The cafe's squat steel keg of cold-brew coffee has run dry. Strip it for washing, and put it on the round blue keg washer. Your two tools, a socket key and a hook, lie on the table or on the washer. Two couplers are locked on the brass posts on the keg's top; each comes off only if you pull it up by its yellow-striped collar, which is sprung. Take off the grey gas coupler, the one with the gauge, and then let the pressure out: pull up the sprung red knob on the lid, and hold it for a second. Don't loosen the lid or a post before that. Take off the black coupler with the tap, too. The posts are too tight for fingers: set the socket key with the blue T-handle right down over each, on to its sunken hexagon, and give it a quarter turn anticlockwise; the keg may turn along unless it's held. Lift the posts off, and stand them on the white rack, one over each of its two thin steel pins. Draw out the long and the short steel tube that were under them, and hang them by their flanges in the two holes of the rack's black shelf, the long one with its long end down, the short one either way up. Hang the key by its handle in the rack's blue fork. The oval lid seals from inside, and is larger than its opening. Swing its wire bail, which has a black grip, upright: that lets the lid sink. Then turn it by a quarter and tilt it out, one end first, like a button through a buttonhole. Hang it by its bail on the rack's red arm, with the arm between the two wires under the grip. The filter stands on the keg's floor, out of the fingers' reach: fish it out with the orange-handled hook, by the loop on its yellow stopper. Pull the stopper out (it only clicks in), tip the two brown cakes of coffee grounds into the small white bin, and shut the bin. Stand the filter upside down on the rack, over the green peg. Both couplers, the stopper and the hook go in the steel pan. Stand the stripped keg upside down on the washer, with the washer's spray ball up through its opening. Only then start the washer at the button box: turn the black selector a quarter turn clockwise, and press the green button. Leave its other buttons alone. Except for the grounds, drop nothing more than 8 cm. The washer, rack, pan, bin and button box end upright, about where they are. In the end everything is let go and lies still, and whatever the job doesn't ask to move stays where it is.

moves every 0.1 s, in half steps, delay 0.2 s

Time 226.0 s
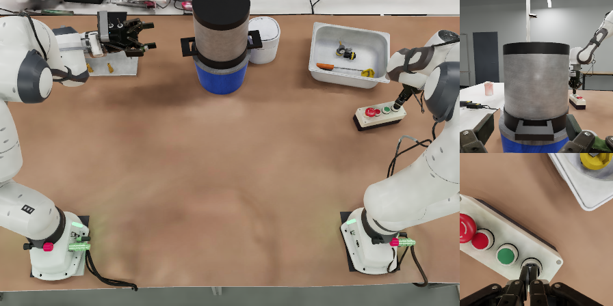C565 R660790439500600499565501576006e626649354 L439743478599497517517499401088e371666375

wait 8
R500500500502520501500
R500500500502538501500
R500500500500550500500
R498500499500560500500
R498502499499562502500
R498502499499562502500
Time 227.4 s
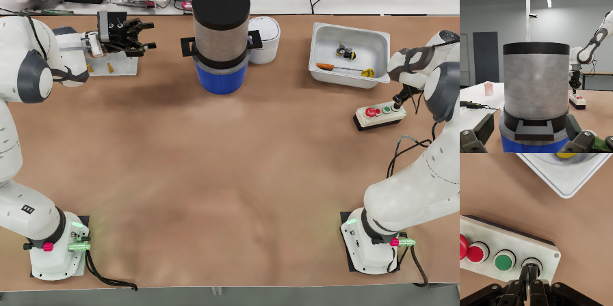C565 R660790439500600500589500546006e626649354 L439743478599497517517499401088e371666375

R497502498499564502500
R497502498498564499500
R496502500498562499500
R496502500499562502500
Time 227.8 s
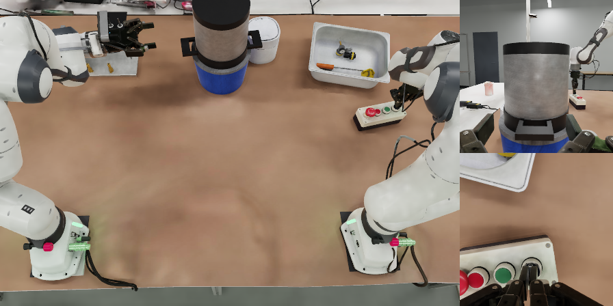C565 R661789439500600500600500499006e626649354 L439743478599497517517499401088e371666375

R496504500499562502500
R497504498499560502500
R496504500498554499500
R496504500500546500500
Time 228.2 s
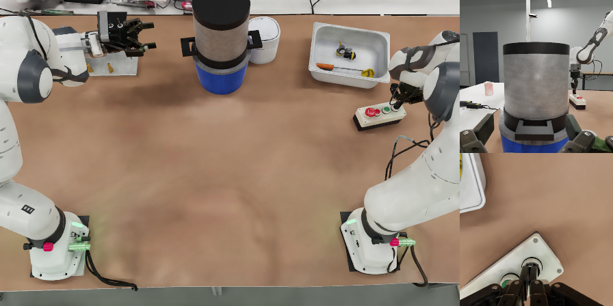C565 R661789439499600501589501454006e625649354 L439743478599497517517499401088e371666375

R496504500500536500500
R494504499500528500500
R494504499500514500500
R494504499
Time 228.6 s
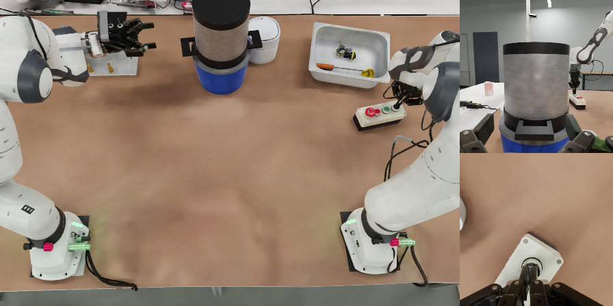C565 R661789439500600501571501430007e625649354 L439743478599497517517499401088e371666375

R494504499
R494504499
R494504499499500502509
R494502499499500502509
R496502500499500502507
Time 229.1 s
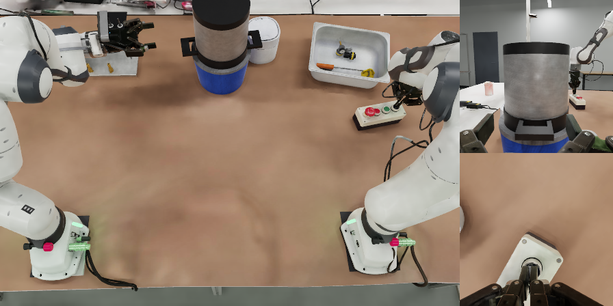C565 R660789439500600501571501429008e625649354 L439743478599497517517499401088e371666375

hold
R504500500
hold
hold
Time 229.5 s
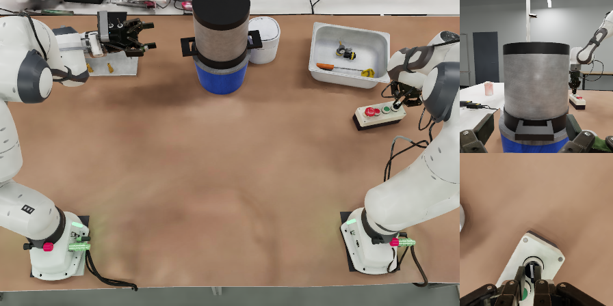C565 R660790439500600501571501429015e625649354 L439743478599497517517499401088e371666375

hold
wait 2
R495482497
R490464497
R471472491500500500490
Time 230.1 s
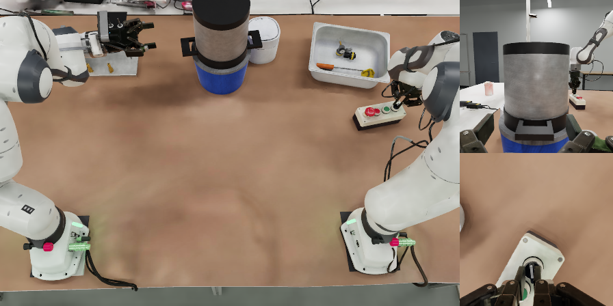C565 R660789439499600500571501429015e625649353 L439743478599497517517499401088e371666375

R459494484500500500490
R458514486499500497486
R465508492501502498495
R482500495501502498495
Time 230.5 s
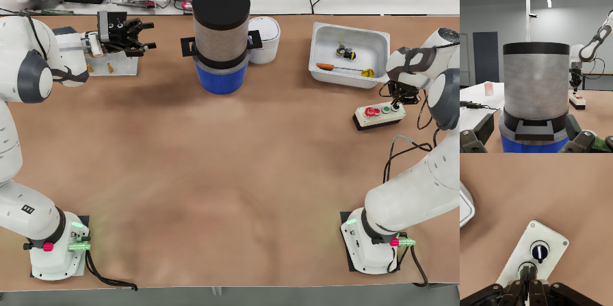C565 R652787437499600500571501429004e625647348 L439743478599497517517499401088e371666375

R496498495
hold
hold
hold
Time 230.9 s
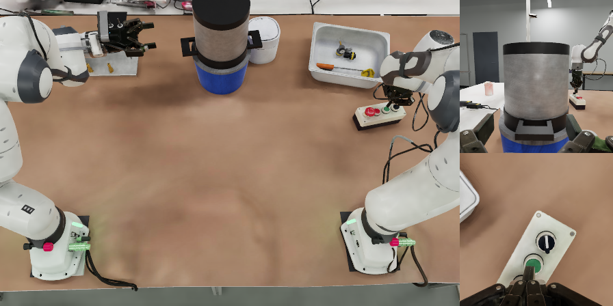C565 R650787436500600500570500429000e625647348 L439743478599497517517499401088e371666375

R503504499
R503512499
R502516501
R503518504
R501514503
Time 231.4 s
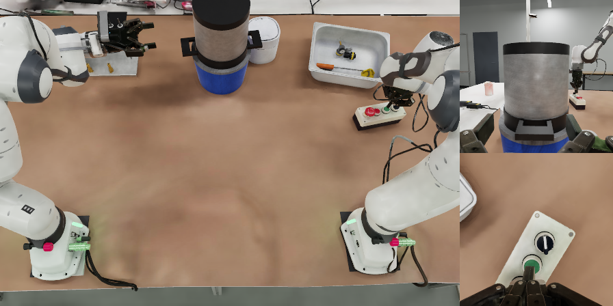C565 R651788436500600500570500429000e625647348 L439743478599497517517499401088e371666375

R501512503
R501514503
R501512503
R501512503
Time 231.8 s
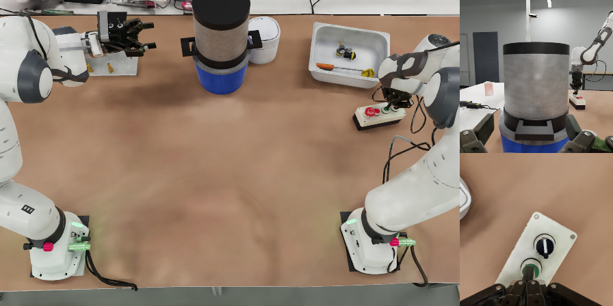C565 R651791436500600500570500429000e624648351 L439743478599497517517499401088e371666375

R499512502
R499516502
R499518502
R499512502
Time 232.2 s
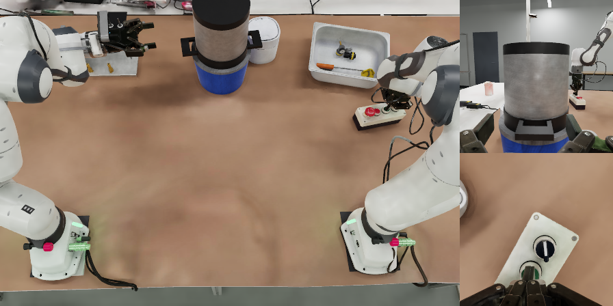C565 R651793436500600500570500429000e624649353 L439743478599497517517499401088e371666375

R499504502
R499504502
R499504502
R499504502
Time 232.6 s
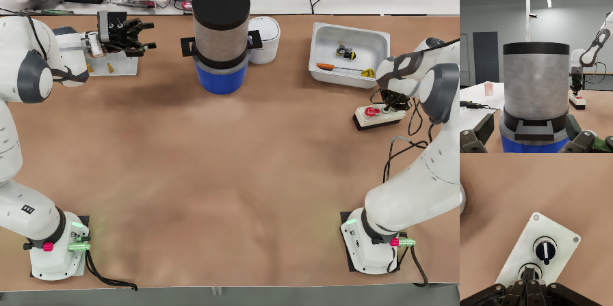C565 R651794436500600500570500429000e624648353 L439743478599497517517499401088e371666375

R499504502
R499504502
R499504502
R499504502
R499504502
R499504502
R499484502
R499462502
R500440500500500500514
R500436496499500502511
R499428497499500502540
R500416500498500499533
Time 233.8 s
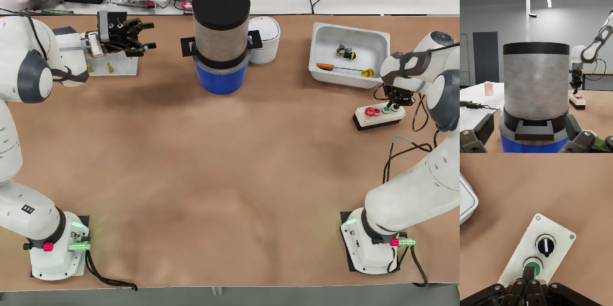C565 R651784436499600501570501429011e626646345 L439743478599497517517499401088e371666375

R501412498498500499540
R500420496498500499540
R499444497500500500540
R501458498498500499540
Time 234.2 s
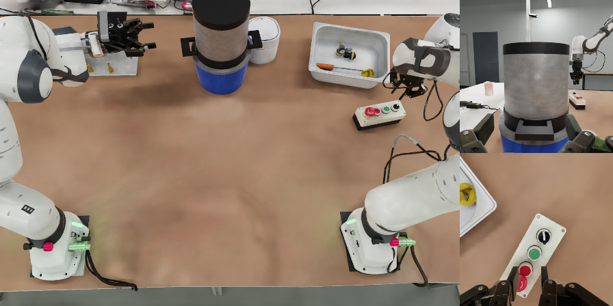C565 R651767436499600501570501429040e629645334 L439743478599497517517499401088e371666375

R501480498498500499538
R500494500498500499529
R498502499500500500519
R501502498500500500510
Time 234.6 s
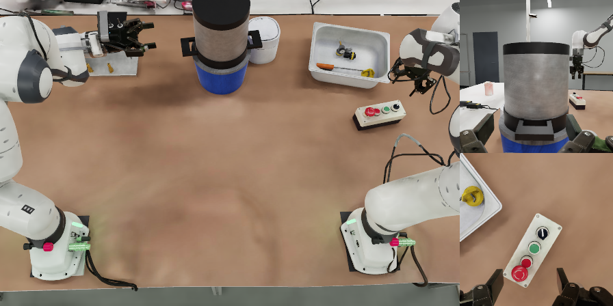C565 R651761436499600500570501429077e630644330 L439743478599497517517499401088e371666375

hold
hold
hold
hold
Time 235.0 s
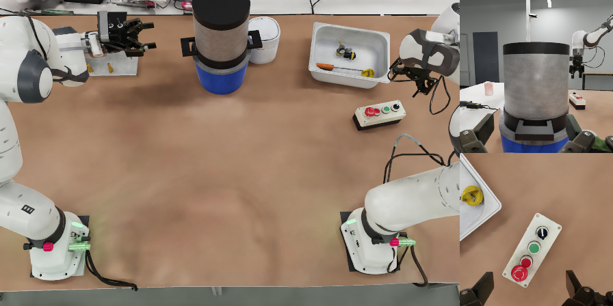C565 R651761436499600500570501429087e629644330 L439743478599497517517499401088e371666375

hold
hold
hold
hold
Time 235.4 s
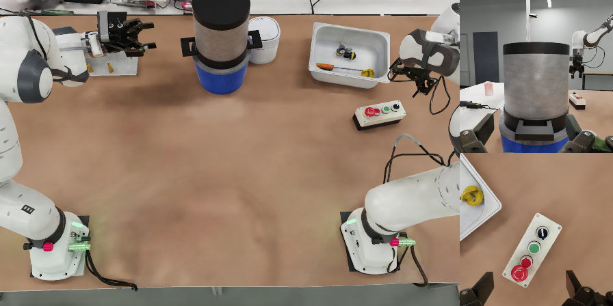C565 R651761436499600500570501429087e629644330 L439743478599497517517499401088e371666375

hold
hold
hold
hold
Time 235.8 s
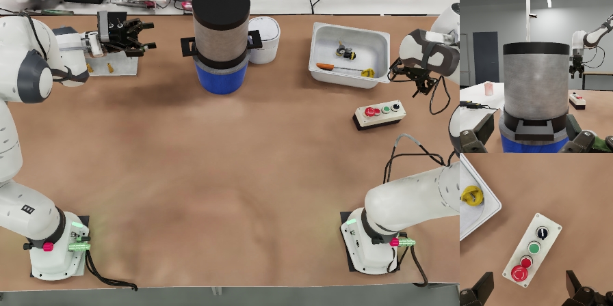C565 R651761436499600500570501429087e629644330 L439743478599497517517499401088e371666375

hold
hold
hold
hold
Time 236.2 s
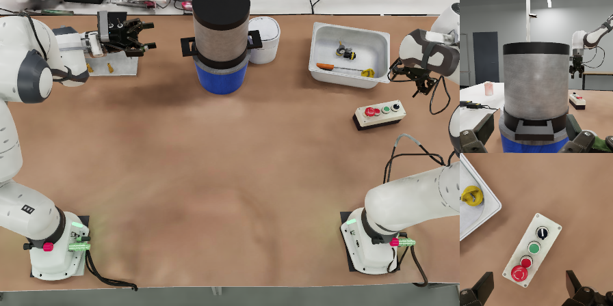C565 R651761436499600500570501429087e629644330 L439743478599497517517499401088e371666375

done
